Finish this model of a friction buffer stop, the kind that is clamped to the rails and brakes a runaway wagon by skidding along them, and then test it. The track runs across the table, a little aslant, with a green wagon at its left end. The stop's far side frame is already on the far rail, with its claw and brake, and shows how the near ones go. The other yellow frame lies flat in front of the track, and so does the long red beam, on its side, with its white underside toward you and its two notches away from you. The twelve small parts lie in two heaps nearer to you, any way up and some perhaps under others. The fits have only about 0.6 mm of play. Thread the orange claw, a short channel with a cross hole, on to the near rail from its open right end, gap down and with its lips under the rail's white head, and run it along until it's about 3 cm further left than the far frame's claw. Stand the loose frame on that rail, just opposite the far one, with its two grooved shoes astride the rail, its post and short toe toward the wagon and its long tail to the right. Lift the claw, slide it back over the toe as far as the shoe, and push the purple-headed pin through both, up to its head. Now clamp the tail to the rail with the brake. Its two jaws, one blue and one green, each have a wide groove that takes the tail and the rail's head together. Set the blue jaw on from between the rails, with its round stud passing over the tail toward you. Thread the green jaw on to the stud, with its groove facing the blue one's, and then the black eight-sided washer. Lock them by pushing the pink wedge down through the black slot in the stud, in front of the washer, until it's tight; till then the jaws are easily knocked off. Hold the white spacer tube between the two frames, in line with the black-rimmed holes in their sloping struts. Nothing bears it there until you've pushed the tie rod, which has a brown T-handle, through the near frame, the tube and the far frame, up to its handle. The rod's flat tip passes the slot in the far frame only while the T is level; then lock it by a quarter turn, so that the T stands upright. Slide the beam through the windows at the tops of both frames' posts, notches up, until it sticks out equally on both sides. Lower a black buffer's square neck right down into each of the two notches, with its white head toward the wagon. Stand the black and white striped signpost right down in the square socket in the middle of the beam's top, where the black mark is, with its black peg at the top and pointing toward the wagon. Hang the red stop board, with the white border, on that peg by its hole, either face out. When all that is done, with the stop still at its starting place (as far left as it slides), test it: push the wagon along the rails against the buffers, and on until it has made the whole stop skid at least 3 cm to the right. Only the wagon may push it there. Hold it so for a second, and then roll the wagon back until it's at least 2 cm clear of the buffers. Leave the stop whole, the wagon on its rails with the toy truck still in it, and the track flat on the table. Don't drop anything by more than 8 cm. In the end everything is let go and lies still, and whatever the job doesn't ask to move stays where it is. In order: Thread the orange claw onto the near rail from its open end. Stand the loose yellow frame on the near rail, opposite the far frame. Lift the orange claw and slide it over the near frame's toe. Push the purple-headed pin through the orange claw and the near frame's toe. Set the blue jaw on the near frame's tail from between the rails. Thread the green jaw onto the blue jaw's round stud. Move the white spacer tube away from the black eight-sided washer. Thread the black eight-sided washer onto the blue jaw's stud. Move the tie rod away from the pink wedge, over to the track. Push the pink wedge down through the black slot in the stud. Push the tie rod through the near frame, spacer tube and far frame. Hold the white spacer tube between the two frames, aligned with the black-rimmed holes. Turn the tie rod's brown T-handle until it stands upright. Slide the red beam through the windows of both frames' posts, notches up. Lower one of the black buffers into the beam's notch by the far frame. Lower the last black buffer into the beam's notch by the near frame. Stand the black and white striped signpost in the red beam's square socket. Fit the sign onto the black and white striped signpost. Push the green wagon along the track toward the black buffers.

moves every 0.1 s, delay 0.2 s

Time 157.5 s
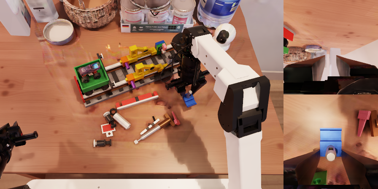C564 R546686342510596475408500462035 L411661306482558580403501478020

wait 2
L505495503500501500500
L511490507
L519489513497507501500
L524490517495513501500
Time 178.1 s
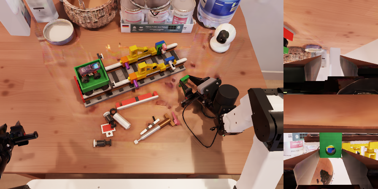C564 R545687362444524579418501442037 L411661306482558580403500478033

R500501500500500500488
R500501500500500500488
R500494499
R500486499
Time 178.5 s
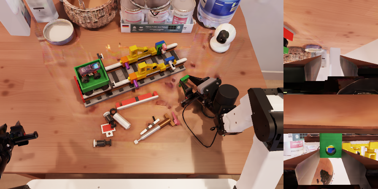C564 R545687362444524579418501442036 L411661306482558580403500478033

R500479500
R500478500
R499483499
R499487500
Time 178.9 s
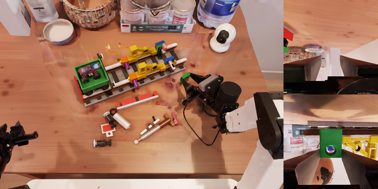C564 R545682362444525579418501442036 L411661306482558580403500478033

R499493500
R500496501
R500497501
R499496501
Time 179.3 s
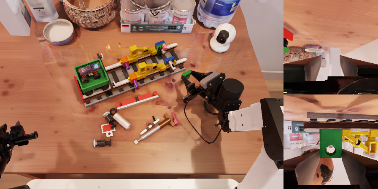C564 R545679361444525579418501442036 L411661306482558580403500478033

R500496501
R500496501
R500497500
hold
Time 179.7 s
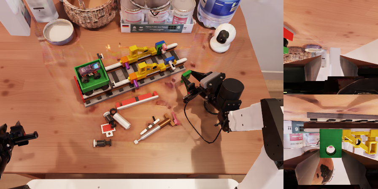C564 R545678361444525579418501442036 L411661306482558580403500478033

hold
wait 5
R495498497499505500490 L507497503499502499500
R490494494498510500490 L513494507499505499500
R485500500498513500490 L522494514499508498500
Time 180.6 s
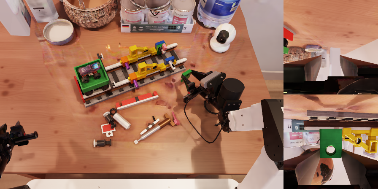C564 R545678361445525580418501443036 L412661306482558580402500478033

R485510506498514501490 L528495518500510498500
R488513507499512501490 L525496517500508498500
R493506510500508501490 L524496517501507498500
R497500512501505500490 L528497519500508498500
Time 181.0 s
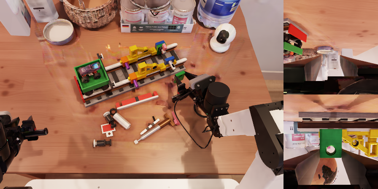C564 R538679361456527586411500454036 L421660311493560580400501491033

R497501512 L531496521500509498500
R498503507 L531496522501508497466
R500503502 L531497522501508497466
R500502501 L532497522501508497481
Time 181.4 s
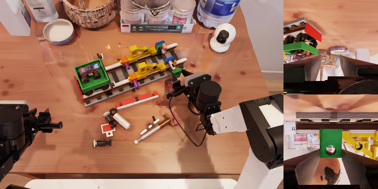C564 R536679364461526588409501459036 L432660318504562579400502503026

R500502501 L532497522501508498500
R500502501 L533497523500508498500
L532497522500508498500
R500502501 L533498521500508497500
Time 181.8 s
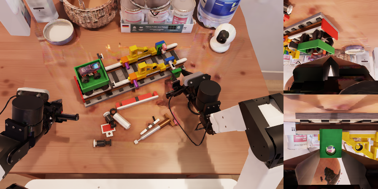C564 R536680365461526588409501459036 L444661325514562577401504515000

L534498521500508497500
L534498521500508497500
L534499521500509497500
L534499521500509497500
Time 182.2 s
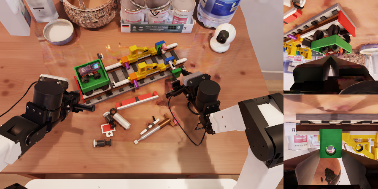C564 R536680365461526588409501460036 L457661333523563574403506525000

L534500521499509498500
L534500521499509498500
L534501520499509499500
L533501519499509499500
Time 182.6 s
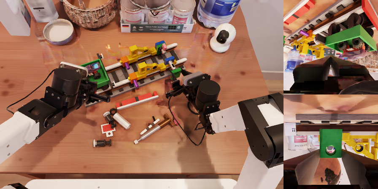C564 R536680365461526588409501460036 L469662341533563570407509535000

L534501519499510498500
L534502520499510498500
L534502519499510499500
L534503519499509499500
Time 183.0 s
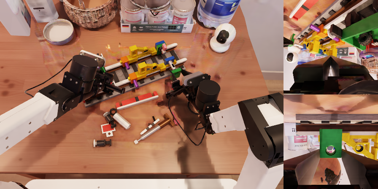C564 R536680365461526588409501460036 L482662349542564565412511545000

L534504519499510499500
L532506518498510499500
L532506517498510499500
L533507517497510499500
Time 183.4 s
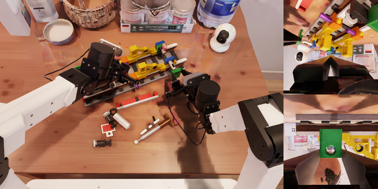C564 R536680365461526588409501460036 L495663357550563560418513555000

L533507516497510499500
L533508516497511500500
L533510517497511500500
L532511516497511500500
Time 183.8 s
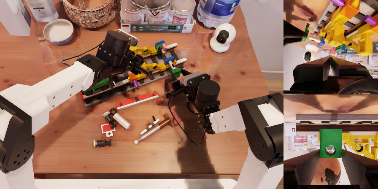C564 R536680365461526588409501460036 L507663365558562552425516564000

L531513514496512500500
L529513512496511500500
L524514510497510500500
L516512505497507500500
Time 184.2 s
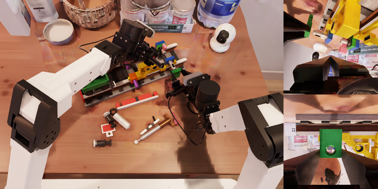C564 R536680365461526588409501460036 L519665372565562543434518573000

L513513504497507500500
L512513505497506500500
L510514503497506500500
L508514502497505501500
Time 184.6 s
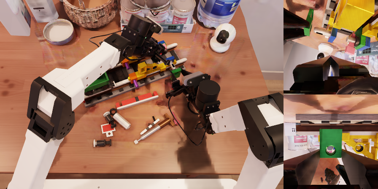C564 R536680365461526588409501460036 L526667376569562536441519579000

L506511501498505501500
L505512499498503501500
L505514498498502500500
L505514499
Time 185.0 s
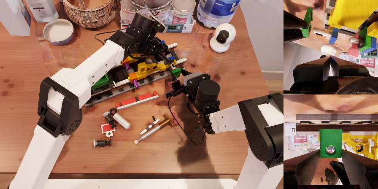C564 R536680365461526588409501460036 L529670377571563532445520581000

L505514500
L504512499
L503509498
L502506498
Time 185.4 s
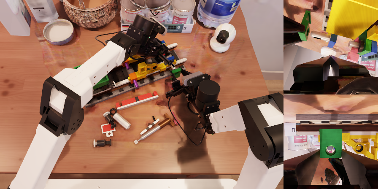C564 R536680365461526588409501460036 L529672377571563532446520581000

L502506499
L501506499
L502506498
L501506498
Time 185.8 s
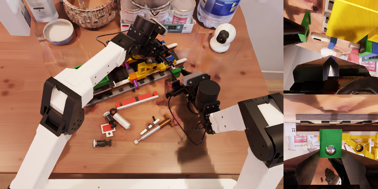C564 R536680365461526588409501460036 L530673377571563532446520582000

L501504499
L500503499
hold
hold
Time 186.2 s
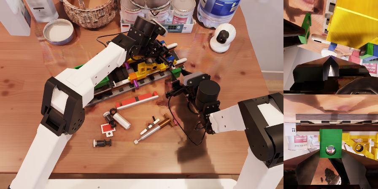C564 R536680365461526588409501460036 L530674377571563531446521582000

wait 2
R501500501 L501503500
R501500503 L501505500
R501499503 L501505500
R501500502 L500506501
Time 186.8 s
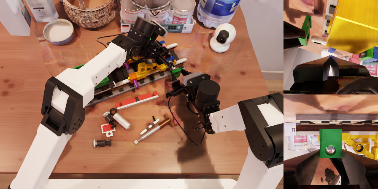C564 R536680365461526588408501460036 L530675377571563530446522581000

L500505501
L500506501
L500507501
L500505501
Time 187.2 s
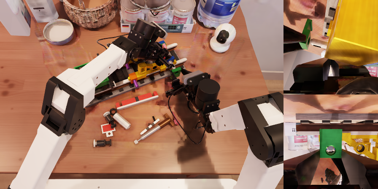C564 R536680366461526588408501460036 L530676377571563530446522582000

L500505500
L499504500
L499505500
L499505500
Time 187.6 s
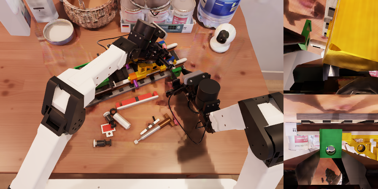C564 R536680366462526588408501460036 L531677377572562531447521582000

L499505500
L499504500
L499504500
L499504499
L498504499
L499503499
L499503499
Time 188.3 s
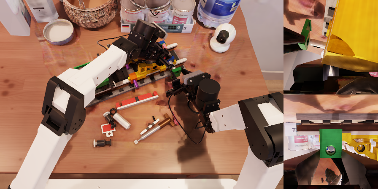C564 R536680366461526588408501460036 L531677377572562531447521582000

L499503499
L499502499
L499502499
L499502499
L499502500
L499502500
L499502499
L499502500
hold
